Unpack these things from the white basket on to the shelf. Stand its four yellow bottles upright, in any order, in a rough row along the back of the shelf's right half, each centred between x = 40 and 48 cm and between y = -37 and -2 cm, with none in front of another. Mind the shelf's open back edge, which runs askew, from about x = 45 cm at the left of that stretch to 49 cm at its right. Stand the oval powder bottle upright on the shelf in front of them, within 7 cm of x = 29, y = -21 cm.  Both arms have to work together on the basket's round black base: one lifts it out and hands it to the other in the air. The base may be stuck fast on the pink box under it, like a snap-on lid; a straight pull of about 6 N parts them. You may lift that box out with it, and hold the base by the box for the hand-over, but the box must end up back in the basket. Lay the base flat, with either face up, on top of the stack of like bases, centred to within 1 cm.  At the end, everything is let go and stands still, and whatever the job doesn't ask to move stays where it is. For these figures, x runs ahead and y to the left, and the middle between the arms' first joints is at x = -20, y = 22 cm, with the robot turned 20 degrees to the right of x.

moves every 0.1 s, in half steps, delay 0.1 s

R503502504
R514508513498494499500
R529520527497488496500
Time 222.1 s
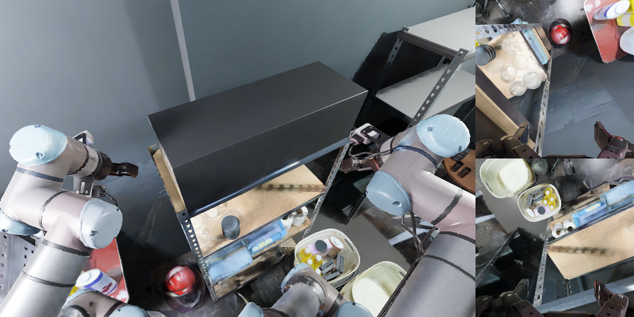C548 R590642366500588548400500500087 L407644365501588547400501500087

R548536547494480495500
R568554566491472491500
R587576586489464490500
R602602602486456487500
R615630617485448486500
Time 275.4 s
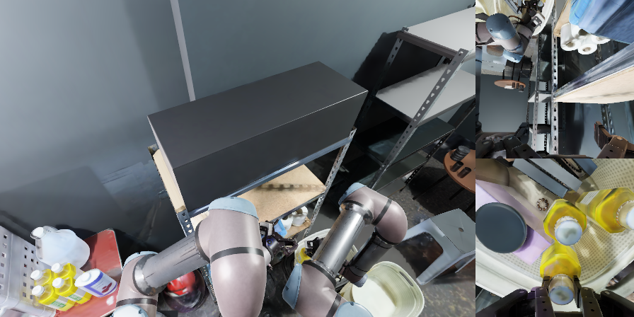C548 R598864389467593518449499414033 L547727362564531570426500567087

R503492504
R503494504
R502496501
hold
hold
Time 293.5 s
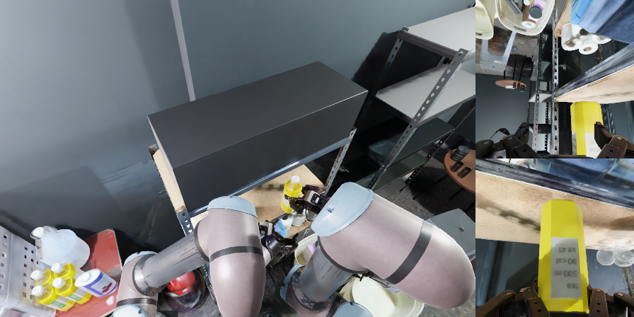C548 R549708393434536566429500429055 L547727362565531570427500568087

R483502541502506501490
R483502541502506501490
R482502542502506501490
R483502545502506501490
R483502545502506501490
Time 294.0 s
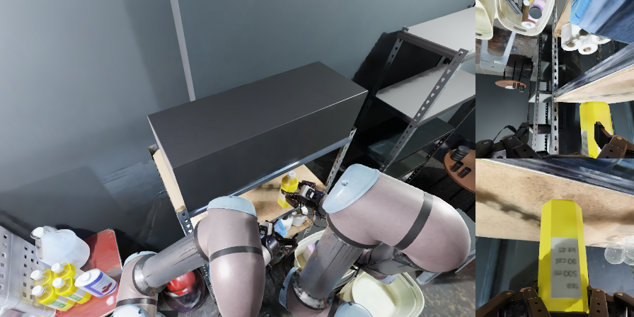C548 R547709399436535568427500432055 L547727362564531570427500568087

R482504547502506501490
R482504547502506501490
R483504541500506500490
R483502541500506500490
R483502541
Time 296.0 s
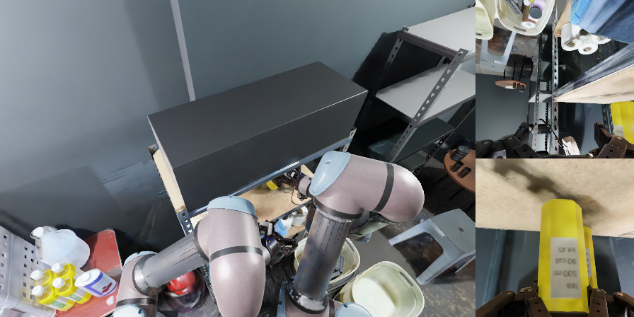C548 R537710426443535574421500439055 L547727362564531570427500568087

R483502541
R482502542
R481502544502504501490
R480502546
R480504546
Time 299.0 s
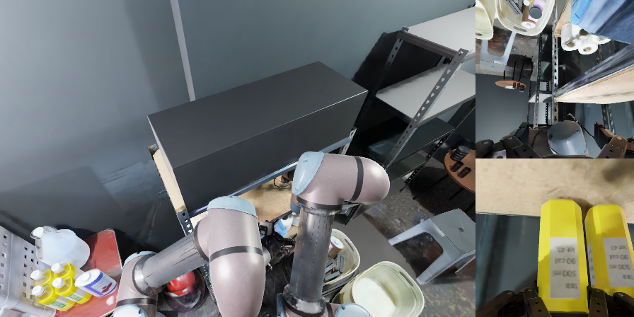C548 R524714449445534576419500441055 L547727362564531570427500568087

R498506504
R498506504
R498506504
R497506505
R498506504
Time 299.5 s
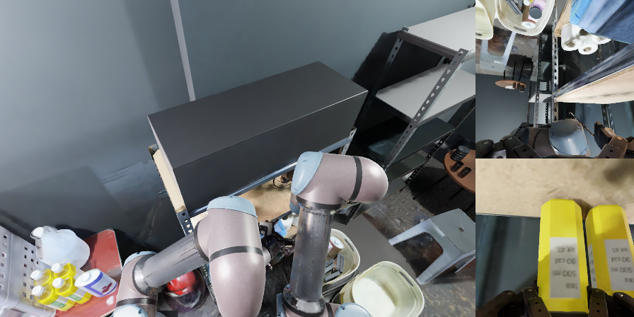C548 R524715450445534576419500441055 L547727362564531570427500568087

R498504504
hold
hold
hold
hold
R500500500500502500514
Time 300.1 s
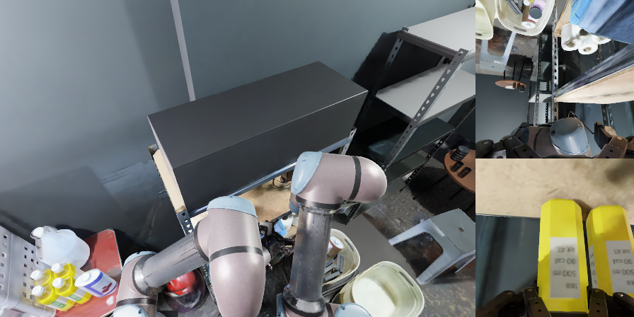C548 R524715450445534576419500441055 L547727362564531570427500568087

R498500499500502500514
R498500499500502500514
R498500499500500500514
R507500490500500500512
R513500482
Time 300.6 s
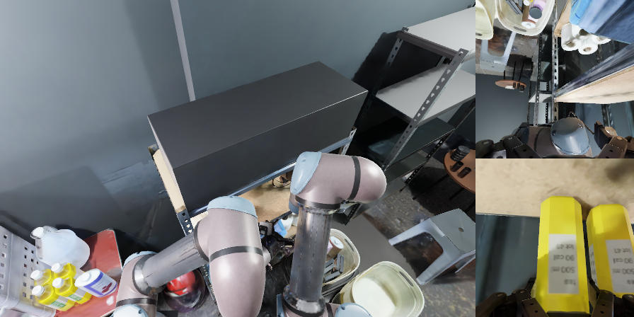C548 R523715450445534577419500442068 L547727362564531570427500568087

R519498474
R523494471
R523492471
R522494473
R519494474
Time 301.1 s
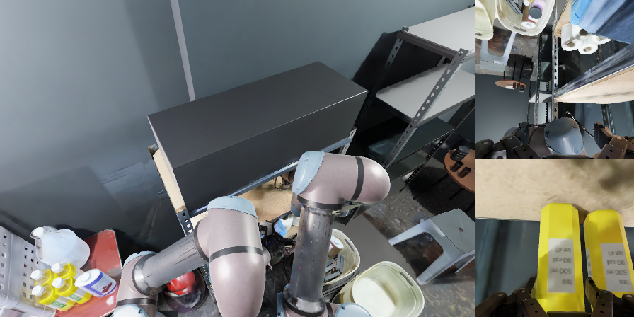C548 R526715447445534576419500442068 L547727362564531570427500568087

R517494477
R516494481
R517486479
R517478477498500499500
R518472476
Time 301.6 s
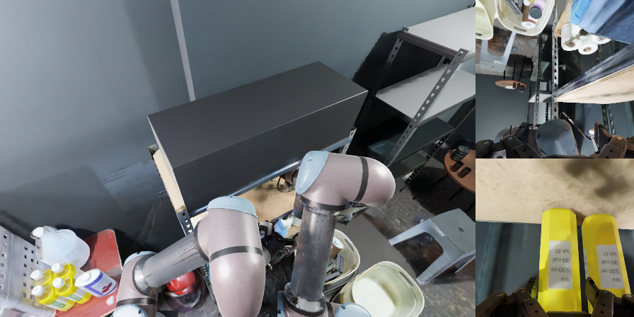C548 R528714443445534576419500442068 L547727362564531570427500568087

R521468475496500498500
R516474481
R511482485
R508488493
R504494495
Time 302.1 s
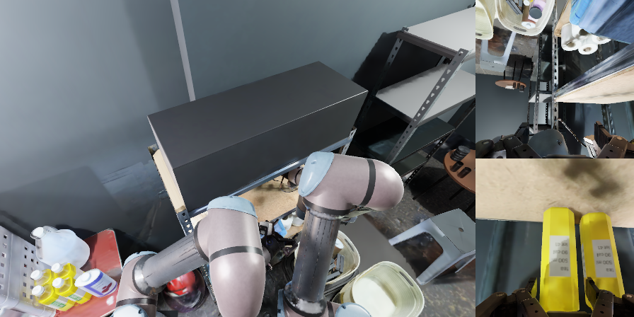C548 R530711440446535576419500442068 L547727362564531570427500568087

R504496497
hold
hold
hold
hold
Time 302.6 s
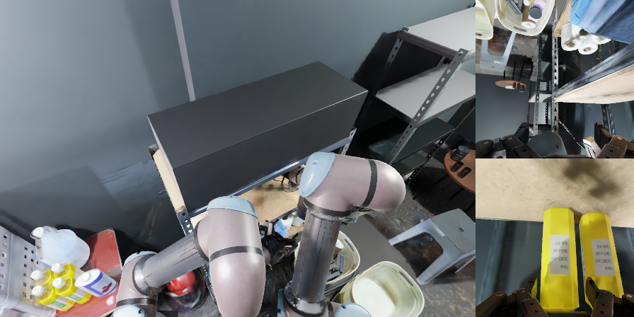C548 R531710440446536576419500442068 L547727362564531570427500568087

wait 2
R512504499499502497500
R545514488495504493500
R592530471489508486500
R643550446482512478500
R685568413475514473500
R710584376470514470500
R666568393475510477500
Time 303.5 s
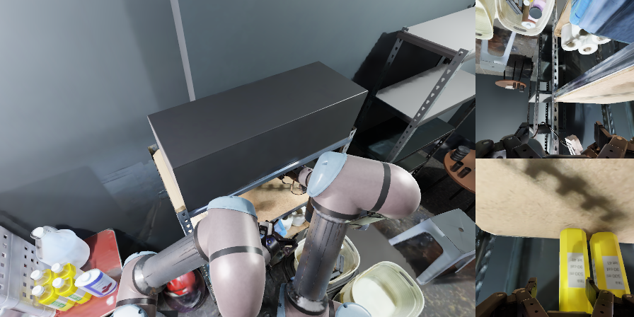C548 R546715434452545576416503446068 L547727362564531570427500568087

R662576365473510478500
R646580342471508482500
R637588315469506485500
R616588303469504490500
R585582308472502493500
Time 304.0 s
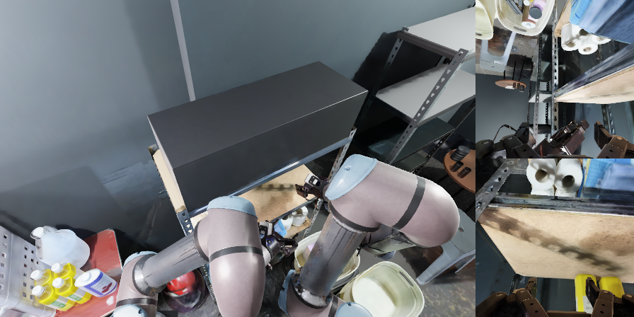C548 R572727413462561570414505449068 L547727362564531570427500568087

R554568331477500498500
R530550372484500501500
R514532416488500501500
R506520450493500501500
R503510475
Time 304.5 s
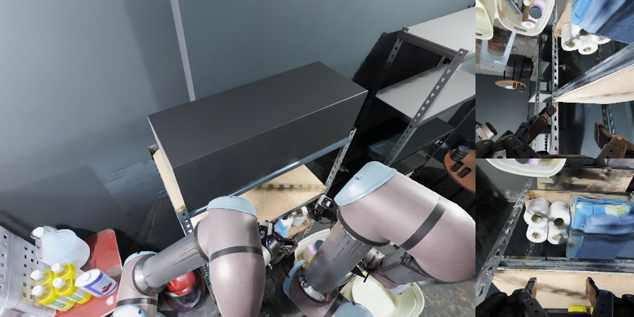C548 R581736390464569563414500450068 L547727362564531570427500568087

R502506487
R501504494
hold
hold
hold
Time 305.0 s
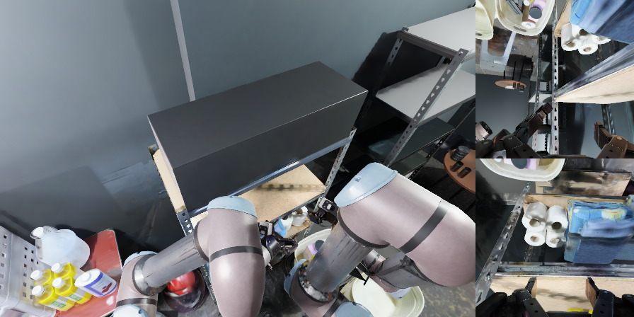C548 R581737388463570562414499450068 L547727362564531570427500568087

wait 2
R503502504501498498500
R511512505500494496500
R525528512498488490500
R540550519496482485500
R557574525494474480500
R569600531491464473500
R580624532489456468500
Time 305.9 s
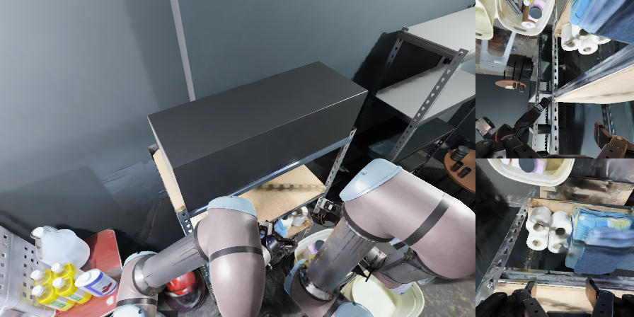C548 R585743389464573558417504444068 L547727362564531570427500568087

R588650533488446465500
R594674531487438463500
R594698527486432464500
R593720520484424464500
R586738510483418465500
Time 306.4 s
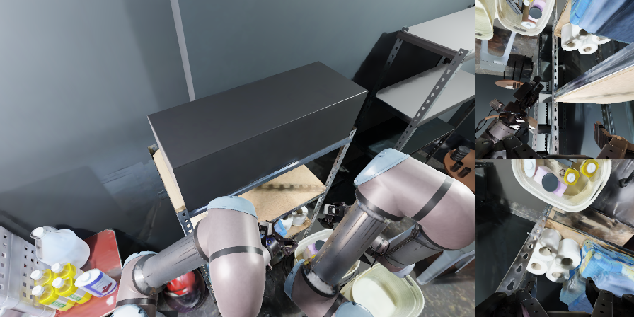C548 R598765394464583543438513423068 L547727362564531570427500568087

R579752498483412470500
R556698494486432478500
R547704485487430481500
R541710475485428484500
R535728464485420486500
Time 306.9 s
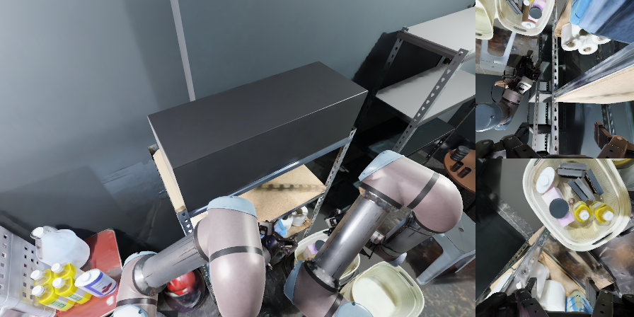C548 R609798394464591521475512404068 L547727362564531570427500568087

R530742452485414489500
R521742441484414492500
R513732435485416495500
R506716432486422498500
R499692433488430501500
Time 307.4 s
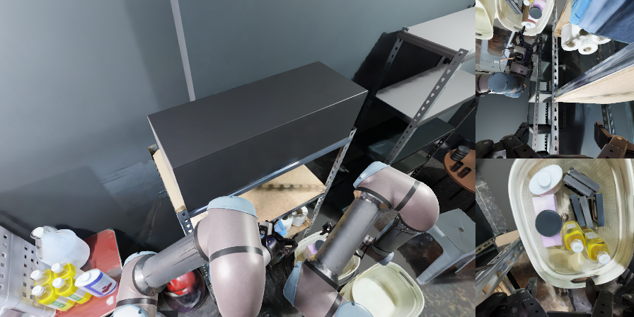C548 R614833387465594499517505402068 L547727362564531570427500568087

R494664437489440504500
R492630447492452503500
R492594461494464504500
R494560475495476502500
R496536485497486501500
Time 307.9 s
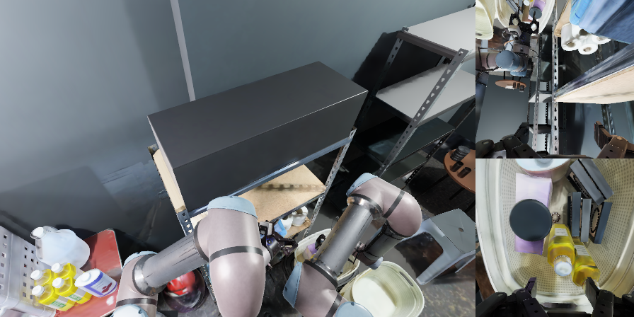C548 R614856379467593484545500411068 L547727362564531570427500568087

R497520492497492501500
R497510496
R496506498
R498504499
hold
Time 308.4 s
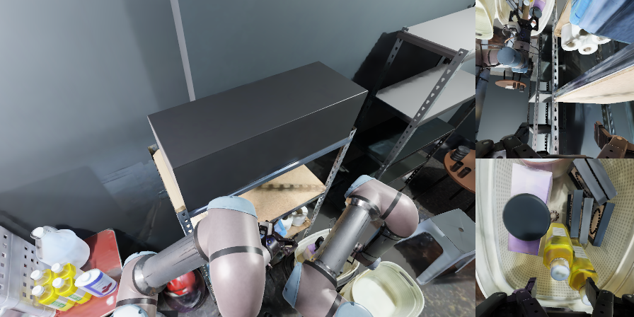C548 R613859377468593481549500413068 L547727362564531570427500568087

hold
hold
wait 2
R500510500502502501485
R498522499502502501485
R500522500502502501485
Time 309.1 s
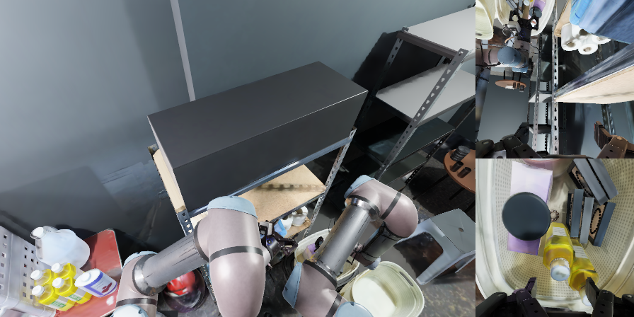C548 R613860377467593481550499413068 L547727362564531570427500568087

R500528500
R502532501500500500495
R502534501
R502536501
R502534501
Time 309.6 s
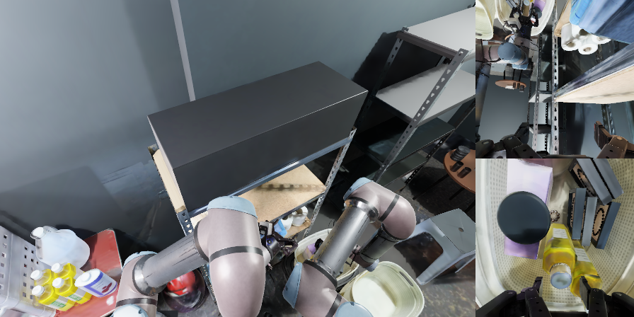C548 R613864377467593481549500413053 L547727362564531570427500568087

R500526500
R500524500
R500522500
R500518500
R500512500501500498460
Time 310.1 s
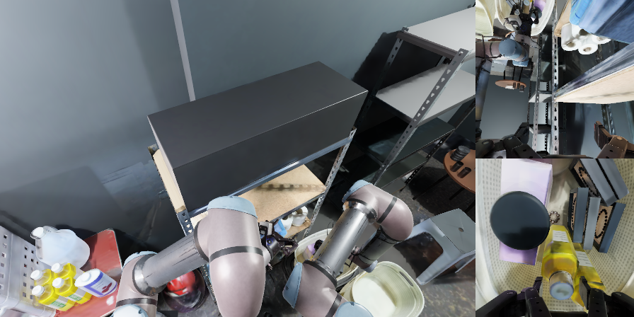C548 R613868377467592481549500413052 L547727362564531570427500568087

R500508500501500498460
R500504500501500498460
hold
R500502500500500500460
R501500498500500500467
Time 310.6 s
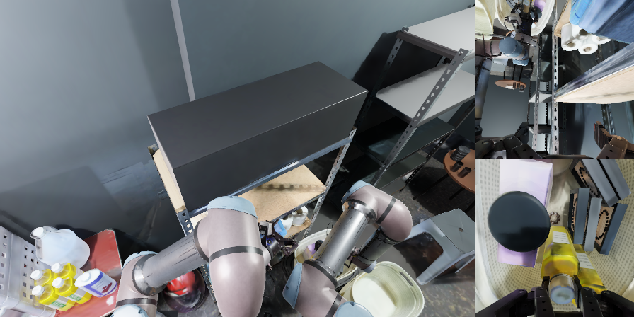C548 R613870377468593481550500413033 L547727362564531570427500568087

R501500498500500500467
R501500498500500500467
R501488498
R500476500
R500464500
R502454501
R505460504
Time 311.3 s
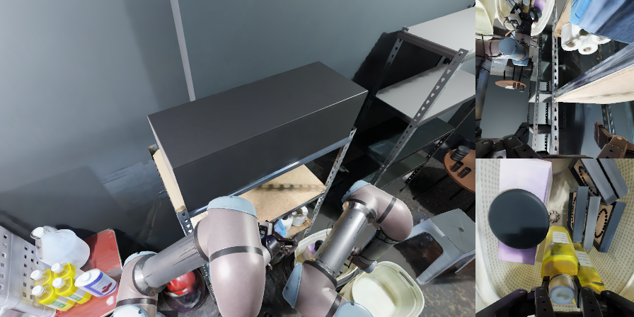C548 R613868377468593481550500413033 L547727362564531570427500568087

R504470502
R504480502
R504488502
R504492502
R503494504
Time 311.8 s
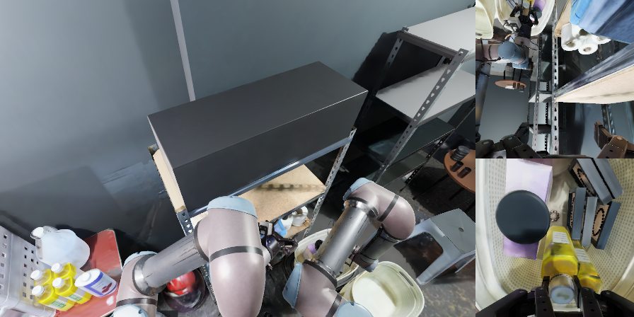C548 R613864377468593481550500413033 L547727362564531570427500568087

R503496504
R502498501
R502498501
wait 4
R498492499
R499468497503502499490
R496430494506504496490
